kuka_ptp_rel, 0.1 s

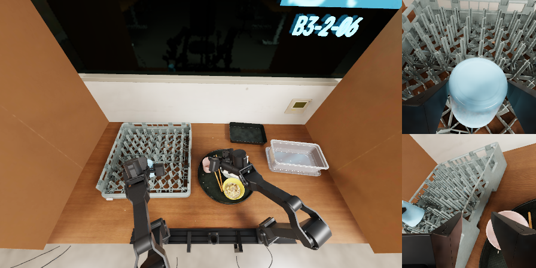R joints 29 80 41 13 -19 28, 333 3 187, 60 70 -40, 46 -70 -55, 33. L joints 25 56 37 -20 11 10, 291 343 175, 77 15 -62, 17 -99 -2, 58. Camera -77 79 901, 63 -2 -78, 0 -100 2

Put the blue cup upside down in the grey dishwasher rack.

R: PTP_REL {A1 -0.76, A2 2.11, A3 2.81, A4 -5.11, A5 0.62, A6 -5.15}
R: GRIP(32.2)
L: GRIP(48.3)
